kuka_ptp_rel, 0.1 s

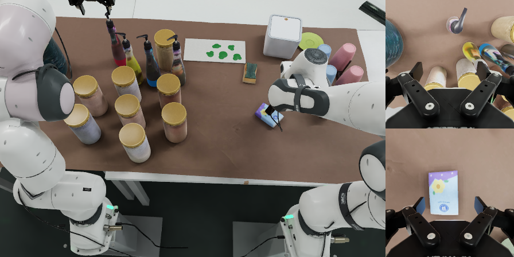R joints 10 -14 5 -153 9 146 -41, 415 -284 72, 8 10 -99, 76 -65 -1, 88. L joints -4 8 -1 -85 0 95 -5, 614 396 330, 2 1 -100, 6 -100 -1, 87. Camera -196 18 1077, 44 2 -90, 5 -100 0

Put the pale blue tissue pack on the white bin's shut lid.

R: PTP_REL {A1 0.32, A2 -0.22, A3 -0.19, A4 -0.47, A5 0.48, A6 0.35, A7 -0.70}
